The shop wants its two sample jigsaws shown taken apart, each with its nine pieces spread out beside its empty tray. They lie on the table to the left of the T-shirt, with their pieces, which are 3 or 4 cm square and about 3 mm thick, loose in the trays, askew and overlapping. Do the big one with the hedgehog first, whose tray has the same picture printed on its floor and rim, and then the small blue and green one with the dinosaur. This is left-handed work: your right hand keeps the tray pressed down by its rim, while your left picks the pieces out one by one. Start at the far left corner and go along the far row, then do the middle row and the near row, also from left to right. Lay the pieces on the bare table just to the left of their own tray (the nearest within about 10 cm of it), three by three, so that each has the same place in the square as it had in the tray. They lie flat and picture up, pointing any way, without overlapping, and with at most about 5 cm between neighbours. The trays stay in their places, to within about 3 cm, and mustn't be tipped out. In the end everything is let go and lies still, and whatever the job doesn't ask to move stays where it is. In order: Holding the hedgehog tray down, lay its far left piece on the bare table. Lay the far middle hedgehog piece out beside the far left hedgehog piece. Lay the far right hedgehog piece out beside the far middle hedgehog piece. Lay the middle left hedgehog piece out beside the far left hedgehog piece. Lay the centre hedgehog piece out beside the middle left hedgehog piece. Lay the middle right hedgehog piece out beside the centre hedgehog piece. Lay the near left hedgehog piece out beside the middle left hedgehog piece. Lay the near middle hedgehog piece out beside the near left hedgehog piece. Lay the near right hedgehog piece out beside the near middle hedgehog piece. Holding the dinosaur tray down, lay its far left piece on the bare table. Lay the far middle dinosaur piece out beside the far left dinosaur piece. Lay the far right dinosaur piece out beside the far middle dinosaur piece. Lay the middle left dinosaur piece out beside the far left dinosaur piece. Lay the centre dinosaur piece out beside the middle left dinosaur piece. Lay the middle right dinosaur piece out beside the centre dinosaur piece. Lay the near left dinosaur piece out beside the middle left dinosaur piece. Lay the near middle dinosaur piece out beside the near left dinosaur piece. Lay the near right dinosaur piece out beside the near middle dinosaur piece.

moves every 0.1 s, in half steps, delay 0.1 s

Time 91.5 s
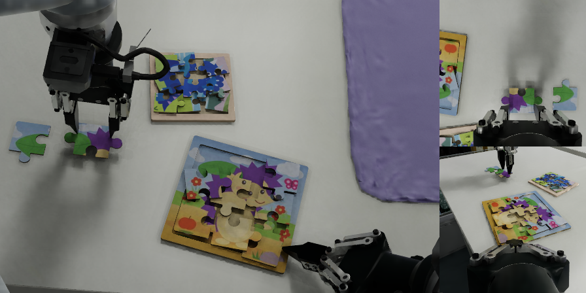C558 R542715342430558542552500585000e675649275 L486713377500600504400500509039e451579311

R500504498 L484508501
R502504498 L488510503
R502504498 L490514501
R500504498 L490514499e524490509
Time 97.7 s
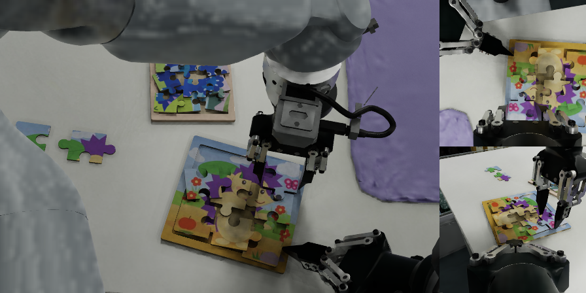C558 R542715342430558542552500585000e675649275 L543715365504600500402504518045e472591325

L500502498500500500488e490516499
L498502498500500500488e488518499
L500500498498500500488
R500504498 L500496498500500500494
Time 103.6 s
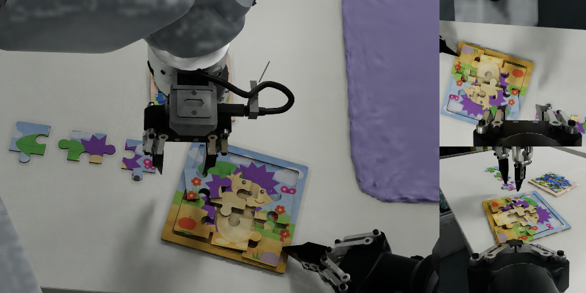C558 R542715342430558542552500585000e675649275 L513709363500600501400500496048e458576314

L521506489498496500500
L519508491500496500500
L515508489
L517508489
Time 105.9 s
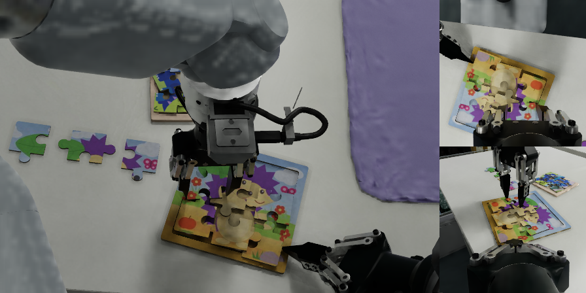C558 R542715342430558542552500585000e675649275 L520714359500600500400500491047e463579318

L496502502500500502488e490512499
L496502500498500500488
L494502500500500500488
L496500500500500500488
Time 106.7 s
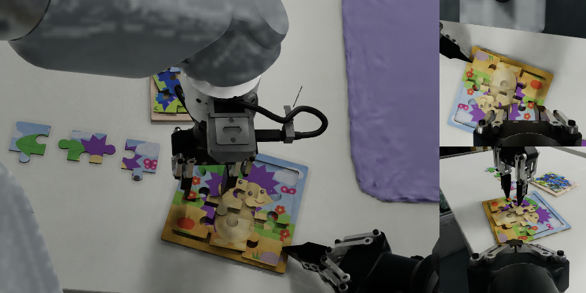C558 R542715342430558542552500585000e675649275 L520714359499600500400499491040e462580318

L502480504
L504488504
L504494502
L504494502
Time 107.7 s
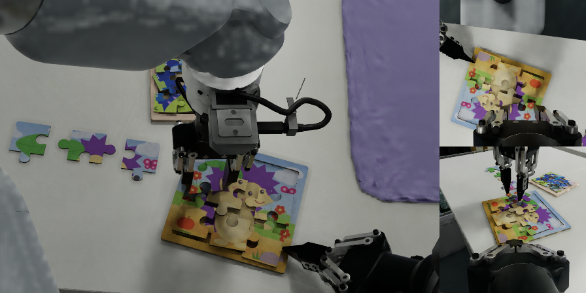C558 R542715342430558542552500585000e675649275 L520711359499600500400499491040e460578316

hold
L472494498500504500500
L442488497500508500500
L424492496502508500500
L424498492502510500500
L427502488500510500500
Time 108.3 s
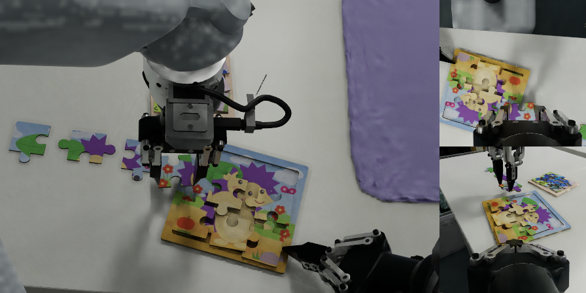C558 R542715342430558542552500585000e675649275 L509709359499600501400499498040e453577311

L426500490500510500500
L426502492500510500500
L428502492500508500500
L426504490502508500500
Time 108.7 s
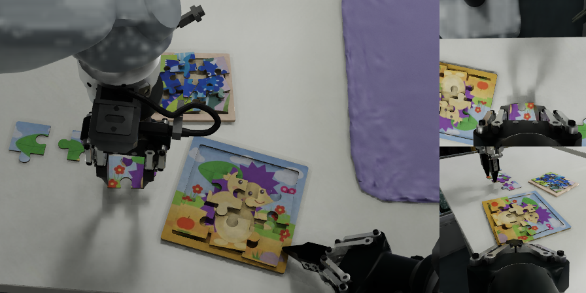C558 R542715342430558542552500585000e675649275 L495709358499600502400499506040e444577304

L426504492502510500500
L428504490500508500500
L430508492500508500500
L432510494500508500500e485490477
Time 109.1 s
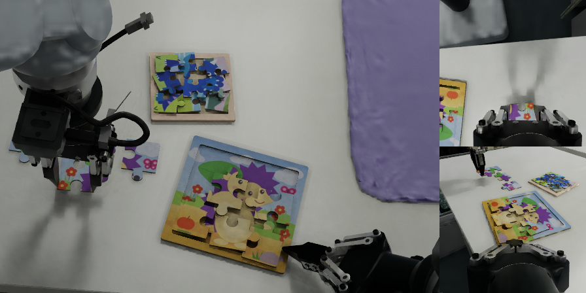C558 R542715342430558542552500585000e675649275 L481709357500600503401499513040e435579296

L442510495500506502500e497482486
L450506497502504504500
L464510496
L470514494e514480505
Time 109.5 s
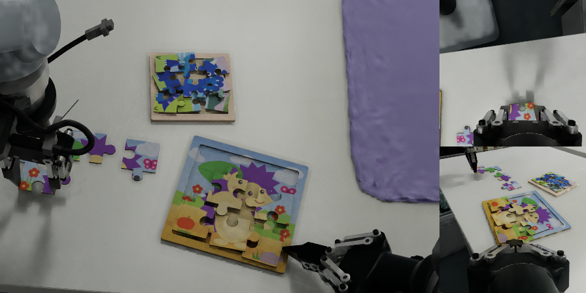C558 R542715342430558542552500585000e675649275 L470711356499600504402498518040e433577293

L476512497e527470515
L474508499
L476508499500502502500
L488506497e525478515
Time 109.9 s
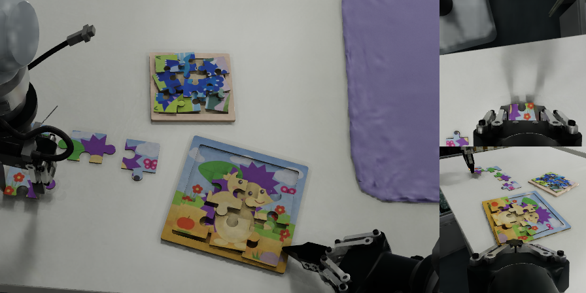C558 R542715342430558542552500585000e675649275 L466713356499600504402498518040e436574294

L490510495e535472522
L486510499
L486516497
L492512498e525488519
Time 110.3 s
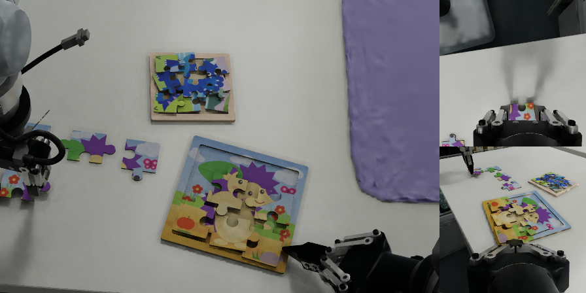C558 R542715342430558542552500585000e675649275 L465714356499600504402498519040e440571297

L496508496498498500514e533480522
L492502500498500502508
L492502502500500500505
L494502500
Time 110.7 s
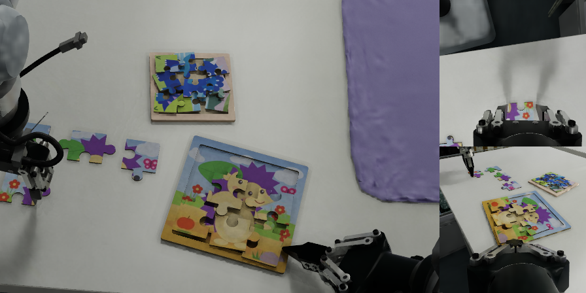C558 R542715342430558542552500585000e675649275 L465715355500600504402499519048e443569299

L496502498e510494505
Le512492507
hold
hold
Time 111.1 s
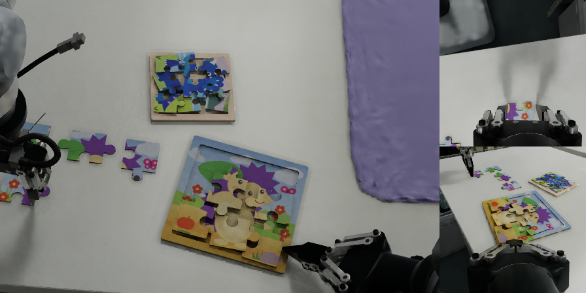C558 R542715342430558542552500585000e675649275 L464716355499600504402499519048e444569300

hold
hold
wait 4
L506488500
L514478501
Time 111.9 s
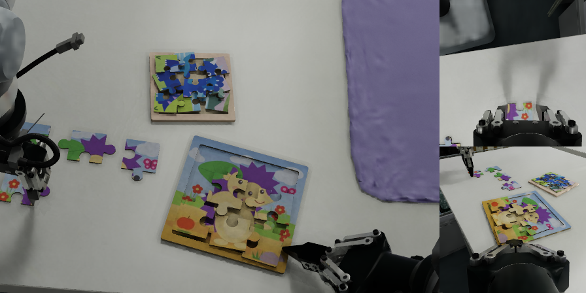C558 R542715342430558542552500585000e675649275 L464715355500600504402499519048e445568300

L534474502500484500500e536468510
L550476503500470500500e547466517
L554482503498466502500
L558488501498464500500
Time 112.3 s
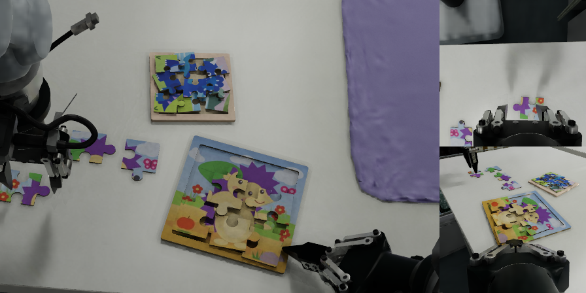C558 R542715342430558542552500585000e675649275 L471711356499600504400499503048e451563301

L564492503500466498500
L564494501498466498500
L564496501498464498500
L566498504498464500500
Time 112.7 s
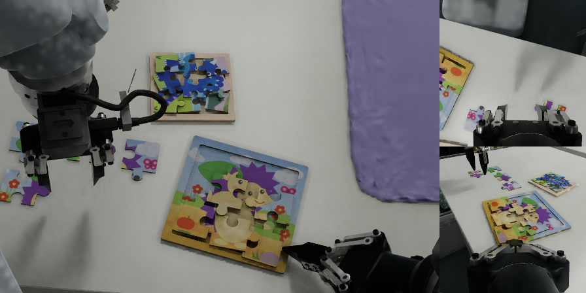C558 R542715342430558542552500585000e675649275 L482709357499600503403500475048e458561305

L564502499498464500500
L566502502498466498500
L564502499498466498500
L566502502498464500500e507520516
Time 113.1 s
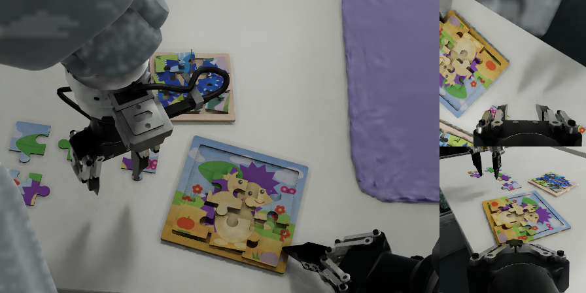C558 R542715342430558542552500585000e675649275 L494708358499600502414500449048e464561309

L566504502498464500500e501526518
L570504502498464496500
L568504504500464498500
L566502504500464498500
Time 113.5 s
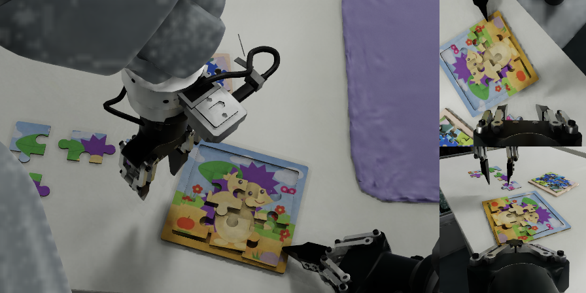C558 R542715342430558542552500585000e675649275 L506709358499600501431500427048e466565312

L568504502498464498500e503534520
L564504503498464498500e497542522
L548504501498480496500
L538504500498484498500
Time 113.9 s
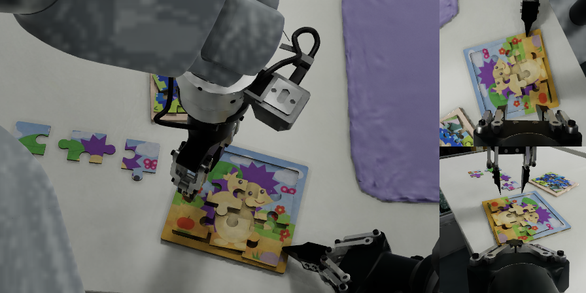C558 R542715342430558542552500585000e675649275 L517709359499600500451500413048e468570316

L538504500498478500500
L544504500500478500500e507526514
L528502502500486498500e499522510
L524506499498494498500
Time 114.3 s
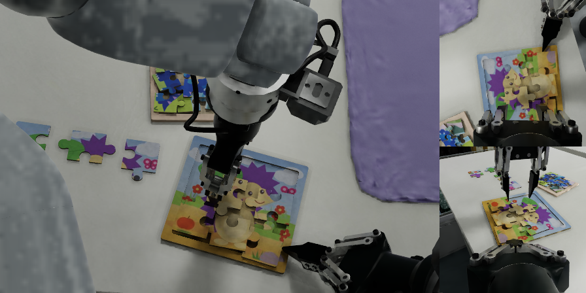C558 R542715342430558542552500585000e675649275 L523710359499600500464499407048e470573318

L520506503500496498500
L524506499500496498500
L518506499
L518506499500496500500
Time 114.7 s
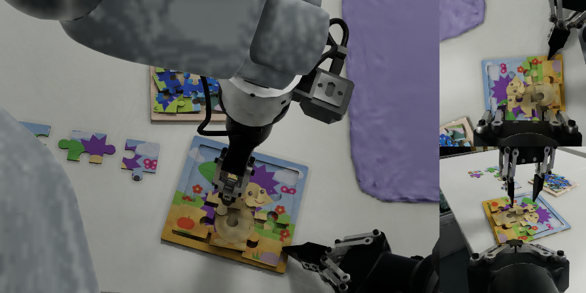C558 R542715342430558542552500585000e675649275 L526711359500600499468499405048e471575320

L518506499
L520504499498496498500
L514502501
L506502500
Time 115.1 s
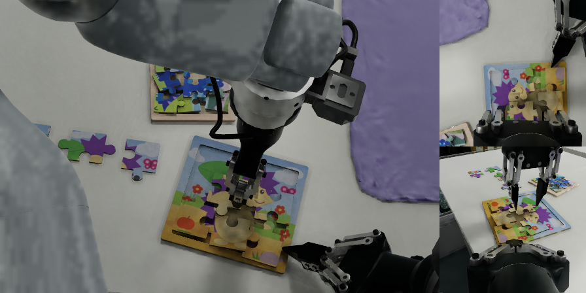C558 R542715342430558542552500585000e675649275 L529712359500600499470499405048e473576321

L504502498
L504502496
L504500498
L504500496
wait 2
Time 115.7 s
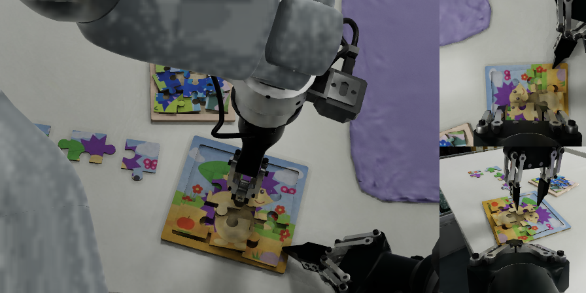C558 R542715342430558542552500585000e675649275 L530712360500600499471499404048e473577321

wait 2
L494506500500496502500
L488510501500490502500
L492512502500492500500
L496512504
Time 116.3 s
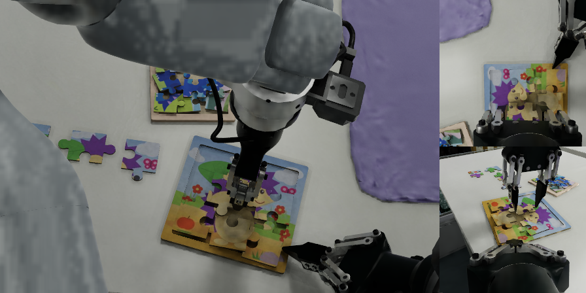C558 R542715342430558542552500585000e675649275 L529713359499600499474499403048e473578321

L498512502
L498512502e514496503
L498508502e514492503
L494504506
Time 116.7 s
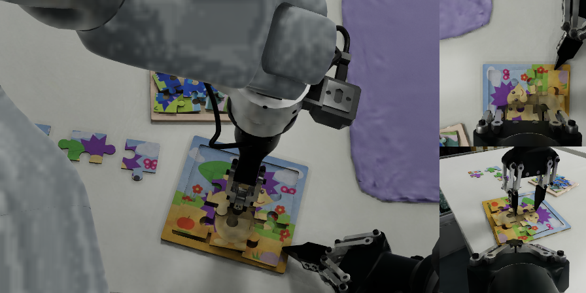C558 R542715342430558542552500585000e675649275 L529715359500600498475498403048e473579322

L494504504502500500494
L494504504502500502494
L494504502500500502488
L494504502500500502488
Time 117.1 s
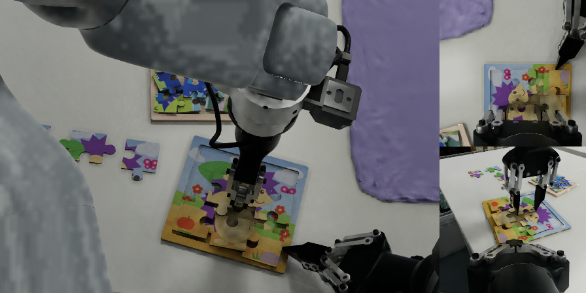C558 R542715342430558542552500585000e675649275 L529715359500600499475499403043e474578322

L494504502500500500488
L494504502500500500488
L494504500500500500494
L494504500500500502494
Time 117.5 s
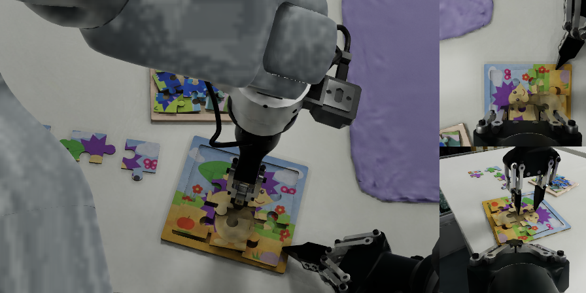C558 R542715342430558542552500585000e675649275 L529715359500600499475499403040e474578322

L494502502500500502494
L494502500500500502504
L494502500
L494502502
L494496502
L494492500
L494482502
L498474502e505474490
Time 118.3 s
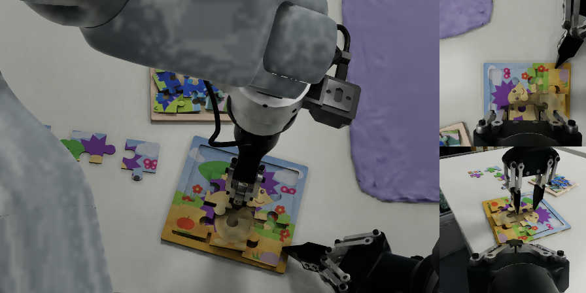C558 R542715342430558542552500585000e675649275 L529715359500600499475499403040e474577321

L500480504e504478492
L498492504
hold
hold
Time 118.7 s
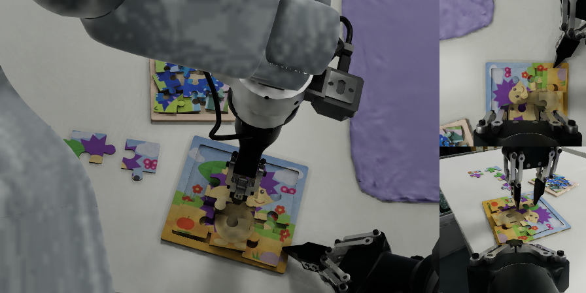C558 R542715342430558542552500585000e675649275 L528712359499600499475499403040e474575320

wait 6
L472492496500498500500
L446484495502494500500
L426488496502492500500
L426494494502492500500
L426498492502492500500
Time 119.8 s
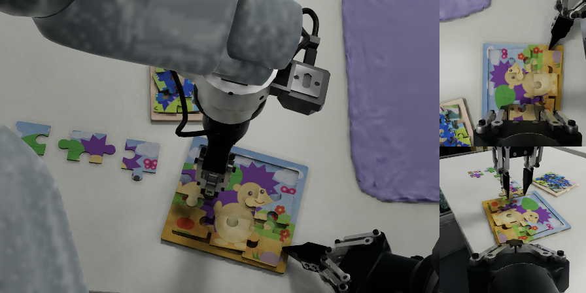C558 R542715342430558542552500585000e675649275 L518710359500600500478500402040e467572316

L428500492502494500500
L426502492502494498500
L428502494500492498500e469482472
L428504494500492500500e475482477
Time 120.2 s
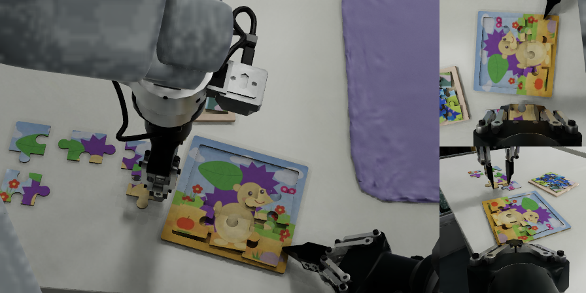C558 R542715342430558542552500585000e675649275 L503710358500600501483501401040e458570311

L432504496502494502500
L442508493502494500500
L458506496
L468508496
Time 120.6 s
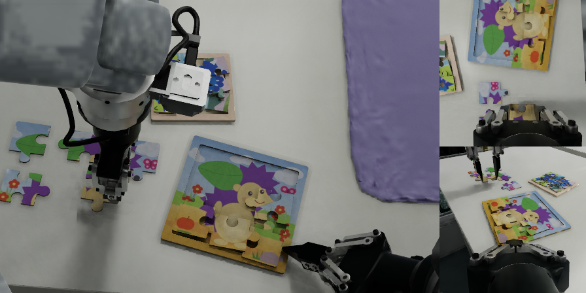C558 R542715342430558542552500585000e675649275 L491711357500600502487502401040e453568307

L474510499
L476510499500498500500
L480508499
L484508499e500498500
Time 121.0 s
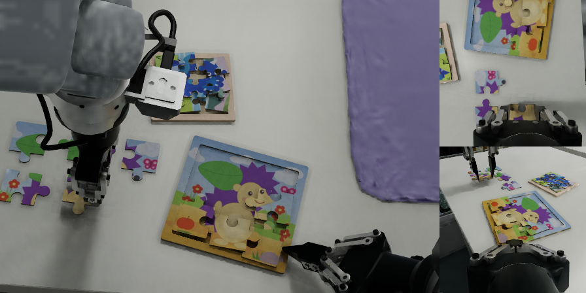C558 R542715342430558542552500585000e675649275 L486712356500600502487502401040e451569305

L490506499e506496502
L492508500
L494510502
L492514500
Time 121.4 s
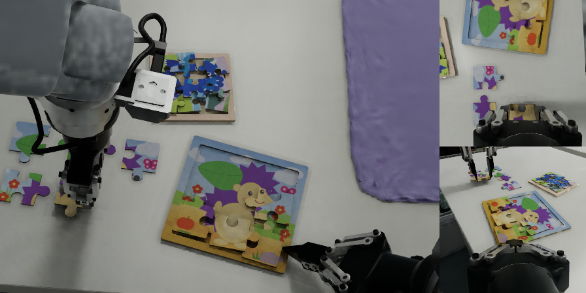C558 R542715342430558542552500585000e675649275 L484713356500600502488502401040e451569305

L494512500
L496508500500498500514
L500504500500498500508
L500502500500498500505
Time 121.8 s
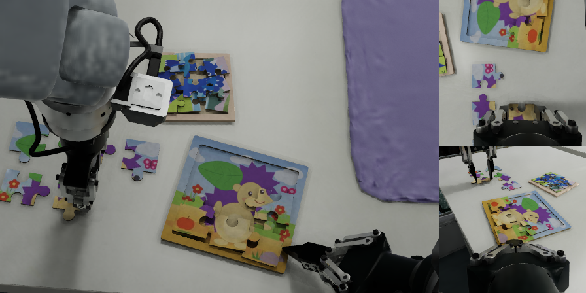C558 R542715342430558542552500585000e675649275 L484715356500600502488502401045e451570306

hold
hold
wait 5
L506490498
L510478499
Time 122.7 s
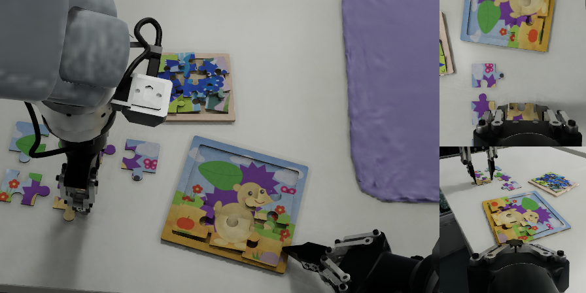C558 R542715342430558542552500585000e675649275 L484715356500600502489502401048e451570306

L536470500500502498500
L560470501500504498500
L576478498498506496500
L576486498498506496500
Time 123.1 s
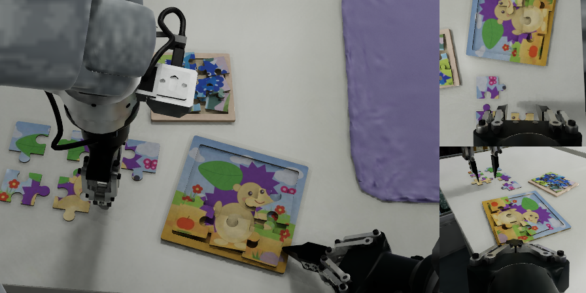C558 R542715342430558542552500585000e675649275 L492710356501600502488502401048e453567306

L574492498498504496500
L576496496498504496500
L576498498498504496500
L576500498498504496500
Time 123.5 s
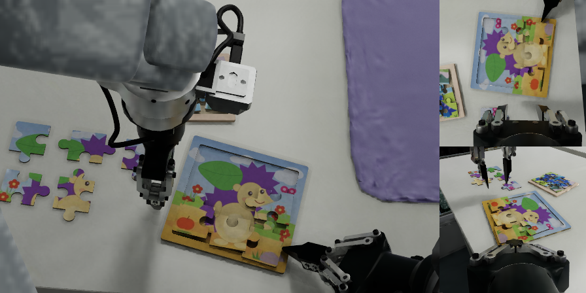C558 R542715342430558542552500585000e675649275 L506709356504600501486501401048e459568310

L576500498498504496500
L576502498498506496500e547506525
L576502500498506498500e547506525
L572504500498504498500
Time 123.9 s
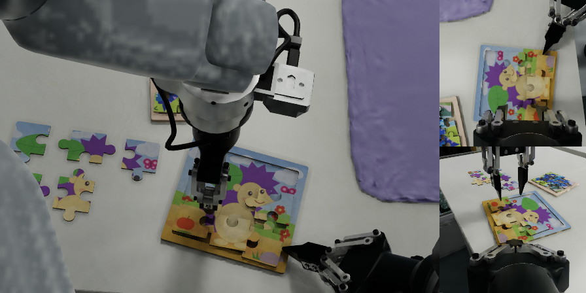C558 R542715342430558542552500585000e675649275 L522709355507600499483500401048e467569315

L566504500498502496500
L554504499
L544504500500504498500
L530502500
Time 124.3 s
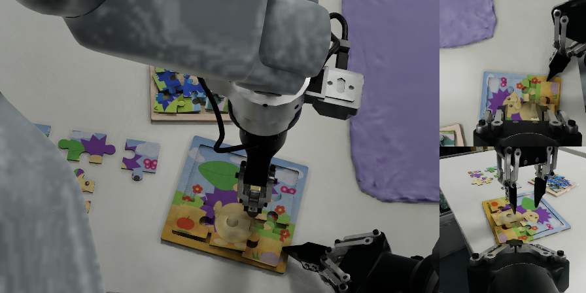C558 R542715342430558542552500585000e675649275 L534710355509600498482500402048e473572319

L524504499
L522506499
L520506499
L516506499
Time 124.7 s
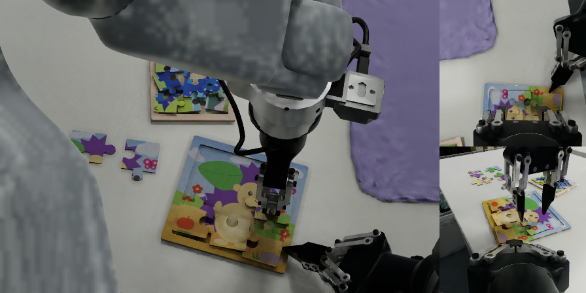C558 R542715342430558542552500585000e675649275 L538710355509600498481500402048e476573320

L516504499
L516504499498502498500
L516504501
L510504501
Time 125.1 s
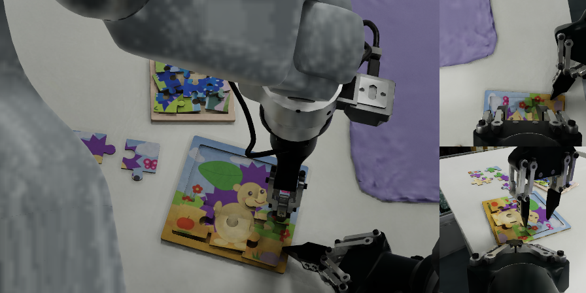C558 R542715342430558542552500585000e675649275 L541711355510599497480499402048e478574321

L506502498
hold
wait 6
L500510500
L498520500
